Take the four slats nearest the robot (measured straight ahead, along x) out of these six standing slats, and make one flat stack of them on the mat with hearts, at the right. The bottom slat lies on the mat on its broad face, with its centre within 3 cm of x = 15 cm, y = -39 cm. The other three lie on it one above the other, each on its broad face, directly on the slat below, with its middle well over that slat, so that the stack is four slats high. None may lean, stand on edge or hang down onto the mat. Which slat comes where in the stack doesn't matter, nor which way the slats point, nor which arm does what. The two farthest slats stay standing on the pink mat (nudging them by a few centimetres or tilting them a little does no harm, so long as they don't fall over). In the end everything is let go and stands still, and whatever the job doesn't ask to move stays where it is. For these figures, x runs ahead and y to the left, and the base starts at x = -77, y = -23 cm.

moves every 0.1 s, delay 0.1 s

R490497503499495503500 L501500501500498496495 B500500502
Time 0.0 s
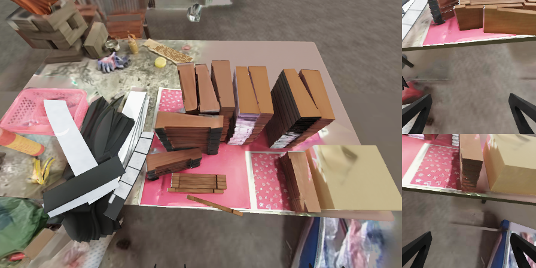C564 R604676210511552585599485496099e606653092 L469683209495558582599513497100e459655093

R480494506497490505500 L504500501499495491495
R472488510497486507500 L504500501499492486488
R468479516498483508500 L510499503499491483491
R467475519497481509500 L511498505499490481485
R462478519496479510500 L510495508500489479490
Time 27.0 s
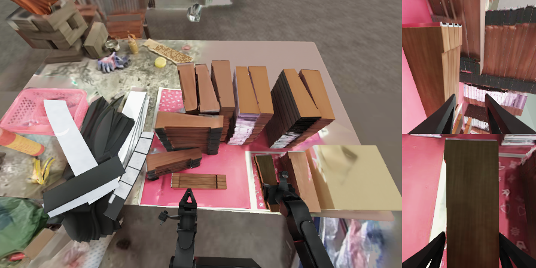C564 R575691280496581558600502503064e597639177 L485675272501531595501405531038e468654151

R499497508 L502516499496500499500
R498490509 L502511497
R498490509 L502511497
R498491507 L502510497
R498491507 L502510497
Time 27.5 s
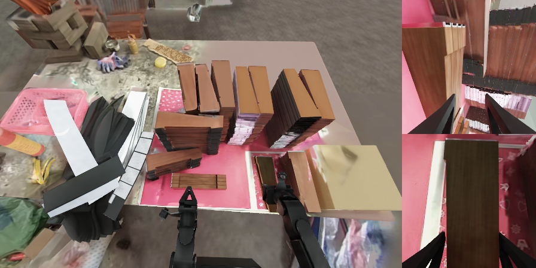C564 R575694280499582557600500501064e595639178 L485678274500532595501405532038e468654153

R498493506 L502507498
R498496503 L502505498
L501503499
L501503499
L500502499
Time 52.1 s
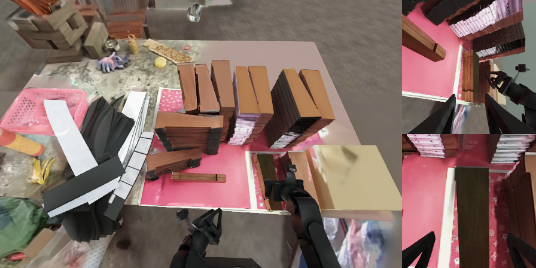C564 R574673281499581558600501500090e598638179 L511657254554539574552415507038e439643157

hold
hold
hold
hold
hold
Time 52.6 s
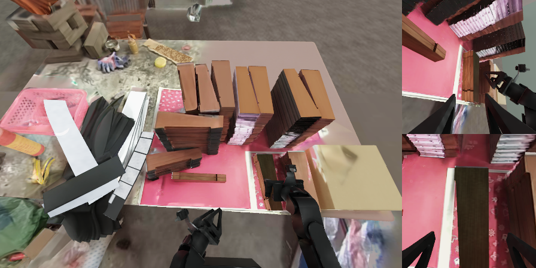C564 R574673281499581558600501500090e598638179 L511657254554539574552415507038e439643157

done
